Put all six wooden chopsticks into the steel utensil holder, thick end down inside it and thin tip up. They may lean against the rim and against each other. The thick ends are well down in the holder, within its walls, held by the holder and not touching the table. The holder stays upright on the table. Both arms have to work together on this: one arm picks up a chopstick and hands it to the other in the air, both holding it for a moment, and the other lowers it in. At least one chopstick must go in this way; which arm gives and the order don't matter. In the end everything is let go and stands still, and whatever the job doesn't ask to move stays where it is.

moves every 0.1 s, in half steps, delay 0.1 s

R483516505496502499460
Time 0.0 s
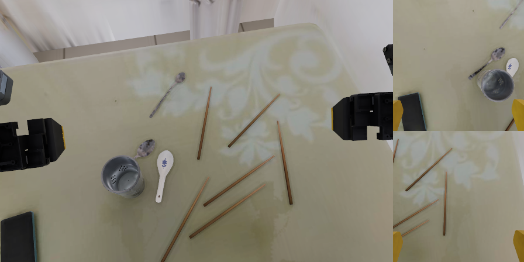C566 R576599298498589546600499506093 L436600288497589545599498511093

R466534513494502501460
R448552520490506500460
R443556528490510500477
R451550531494514499486
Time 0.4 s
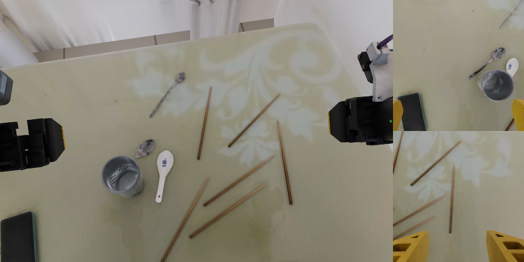C566 R567606299495592540600501510034 L436600288497589545599498511093

R454550533494518499500
R454552533494520499500
R450554535494518499500
R448558536494518499500
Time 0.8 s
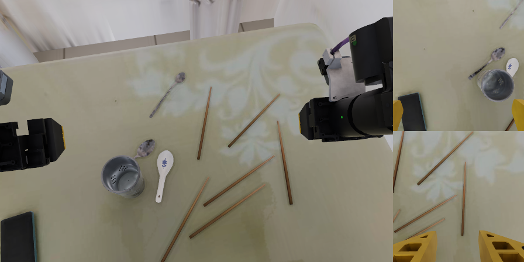C566 R558615302496594534600502507032 L436600288497589545599498511093

R446558534494518499500
R446556534494518499500
R446558534494516497500
R446560532494516497500
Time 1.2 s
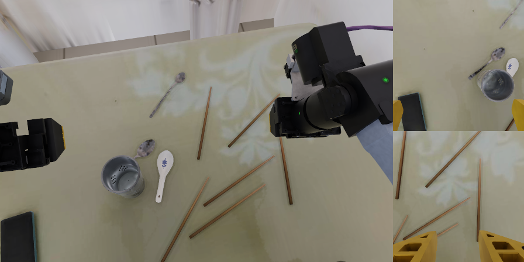C566 R548624306497596528600502503032 L436600288497589545599498511093

R447560530494516497500
R445560530494516499500
R443560530494514499500
R443560530494514497500
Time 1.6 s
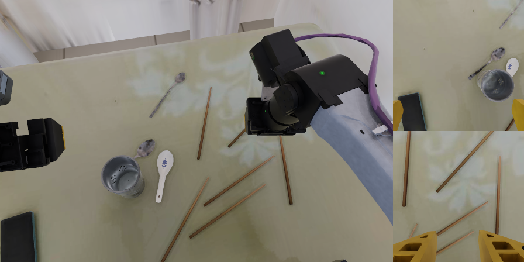C566 R537636310498598521600502499032 L436600288497589545599498511093

R443560532494514497500
R442556534494514499500
R442550536496514499500
R440546537496514501500
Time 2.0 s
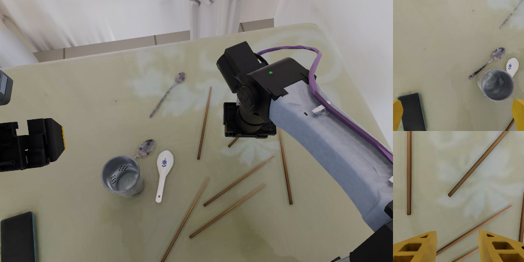C566 R530646313500599515600500496032 L436600288497589545599498511093

R438550533494514501500
R439552531491514503500
R441556525488514502500
R444550520487514504500
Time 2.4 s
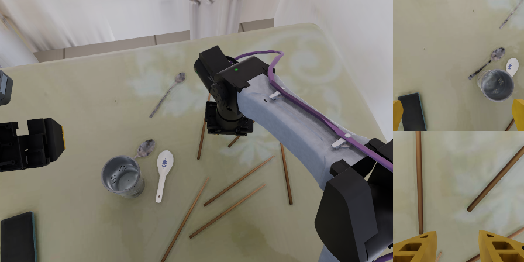C566 R521657318502600509600498491032 L436600288497589545599498511093

R449544514487512504500
R456534507487512504500
R467522503489508504500
R472518500491508505500
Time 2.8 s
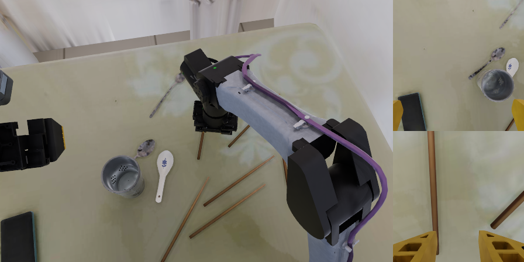C566 R516663321501600505599500487032 L436600288497589545599498511093

R476516496490506502500
R476518498490506502500
R476518496490506500500
R479518489488506500500
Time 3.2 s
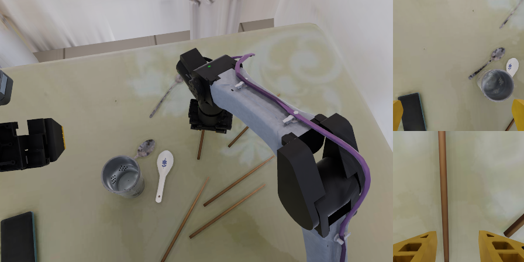C566 R513666322500600504599501485032 L436600288497589545599498511093

R481516489488504500500
R481516489488504500500
R486514488488504498500
R490510484488504498500
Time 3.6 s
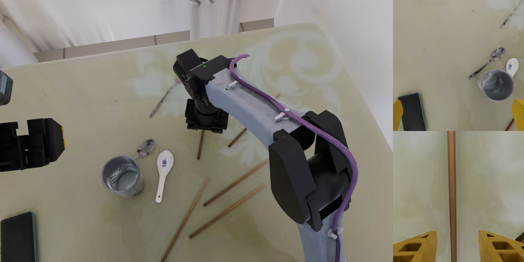C566 R511667323499600503599502484032 L436600288497589545599498511093

R493506483490502497500
R495502481490502497500
R497502481490502497500
R497502481490502497500
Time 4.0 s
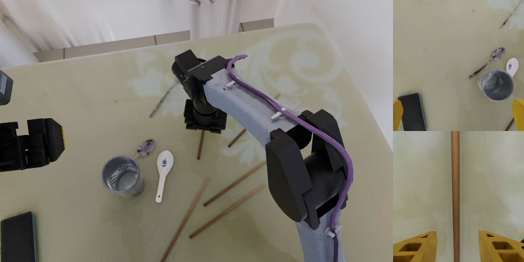C566 R510668323499600502599502484032 L436600288497589545599498511093

R499504482490502497500
R502504484492502497500
R504504488494502499500
R503500494
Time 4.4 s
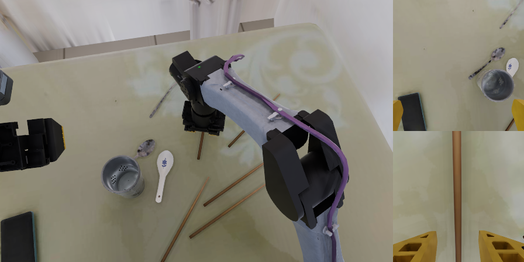C566 R510668321500600499599500483032 L436600288497589545599498511093

hold
hold
hold
hold
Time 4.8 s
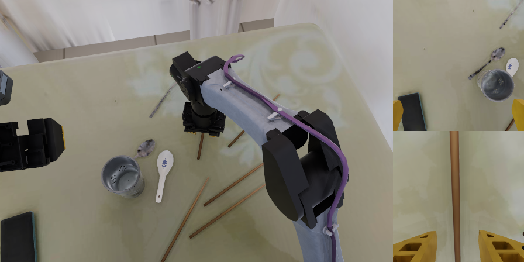C566 R510668321500600498599500483032 L436600288497589545599498511093

R499510504
R499516504
R497522504
R497526506
R497530508
R495530507
R493532509
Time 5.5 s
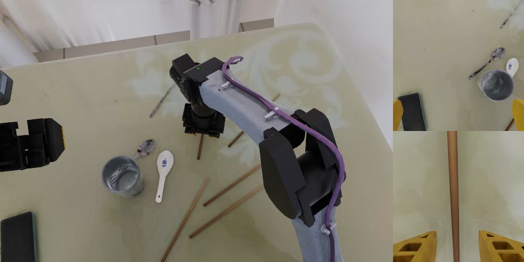C566 R510670321501600497599499483032 L436600288497589545599498511093

R495526509
R495524507
R497520506
R497518504
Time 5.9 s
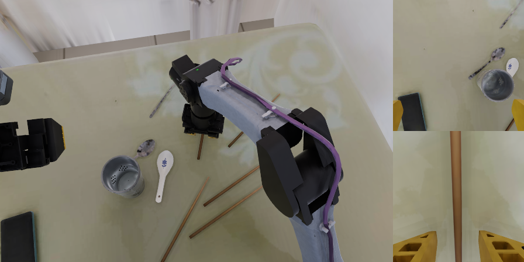C566 R510671321500600497599499483032 L436600288497589545599498511093

R497518504
R497518504
R497514504
R497508504
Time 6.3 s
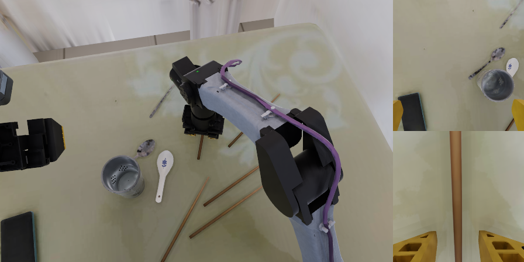C566 R510673321500600498599500483032 L436600288497589545599498511093

R497504504
R500504502
R500504500500498500468
R500504500500498500468
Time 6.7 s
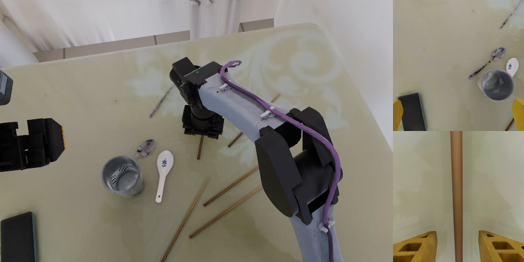C566 R509673322499600498599501483013 L436600288497589545599498511093

R500504500500498498488
R502504498
R502504498
R502504498
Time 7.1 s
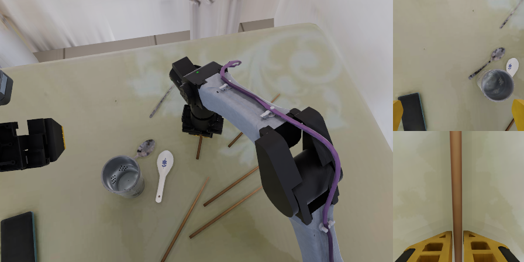C566 R509673322499600498599501483005 L436600288497589545599498511093

R500482498500498500496 L513508508501504492460
R501462496 L528516516500506484460
R499440492503494509496 L548528528502512472462
R500418488508490515496 L565534540504514462482
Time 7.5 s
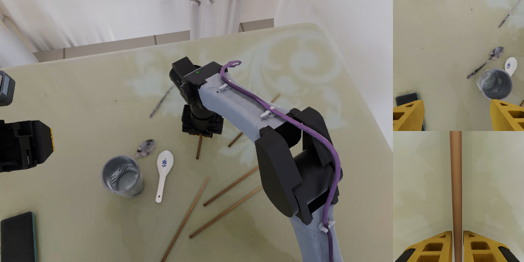C566 R509673322499600498599501483005 L438602289501590544599494509046

R497408479512484528496 L579538551507516455490
R496400475519478537496 L587538556508518451500
R489410492519480533496 L566522545510512463500
R485418504524478538496 L568518545510512461500
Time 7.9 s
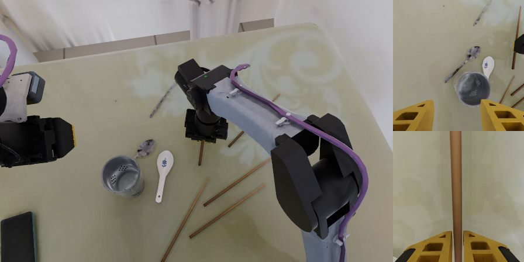C566 R510666315489599498599510488005 L448609294521588542597476502037

R483428503526476540496 L574518548510512459500
R488438496521478534496 L565518540508512463500
R484428500524478538496 L570522543506512460500
R477420505530476543496 L574522546508514459500
